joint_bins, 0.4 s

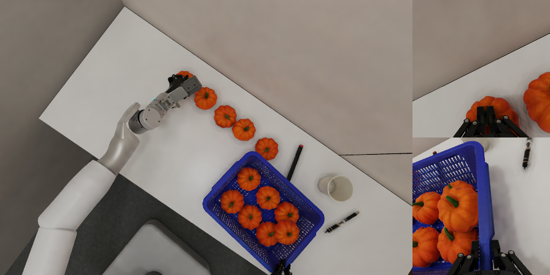R joints -4 23 -1 -122 65 45 -32, 463 -223 92, 78 19 -59, -6 -92 -38, 17. L joints -74 29 81 -25 -56 18 -8, 744 419 64, 78 10 -61, -18 -91 -37, 5. Camera 566 191 1012, 6 5 -100, 63 -78 0

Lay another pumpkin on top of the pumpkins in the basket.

128 128 128 128 128 128 128 0 125 137 127 112 127 137 132 0
